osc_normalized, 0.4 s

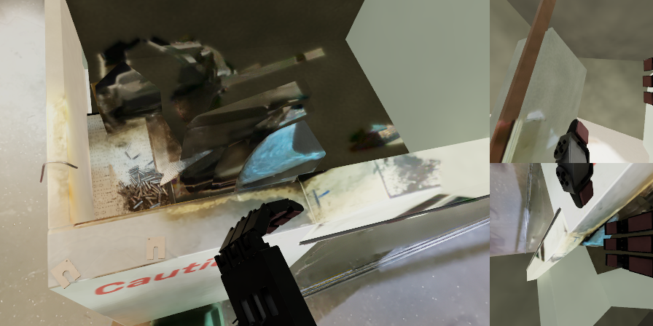R 401 -297 77, 57 17 -80, 75 -49 43, 73, tips -30 89 163, -14 165 190, -18 189 166, -16 209 138. L 355 488 87, 79 1 -61, -61 -2 -79, 122, tips -34 -91 164, 69 -223 214, 64 -250 188, 61 -267 155. Camera 289 -115 700, 44 -25 -86, -26 -95 14

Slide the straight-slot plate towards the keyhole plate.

[0.031, 0.133, -0.009, -0.145, 0.014, 0.173, -0.24, 0.000, 0.000, 0.000, 0.000, 0.000, 0.000, 0.000, 0.000, 0.000, 0.000, 0.000, 0.000, 0.000, 0.000, 0.000, 0.000, 0.000, 0.000, -1.00, 0.000, 0.000, 0.000, 0.000, 0.000, 0.000, 0.000, 0.000, 0.000, 0.000, 0.000, 0.000]
